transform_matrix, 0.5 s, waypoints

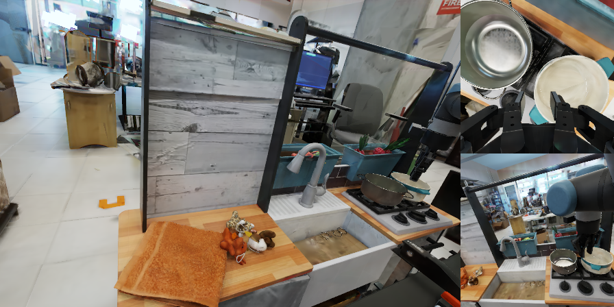R 663 -410 250, 6 1 -100, 51 -86 2, 34. Camera 268 480 504, 84 -39 -37, -36 -92 15
matrix: 0.860 0.507 0.063 0.663 0.507 -0.862 0.013 -0.410 0.061 0.021 -0.998 0.250; gripper: 0.034

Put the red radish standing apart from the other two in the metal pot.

matrix: 0.926 -0.002 0.377 0.776 -0.002 -1.000 0.000 -0.304 0.377 -0.001 -0.926 0.370; gripper: 0.040
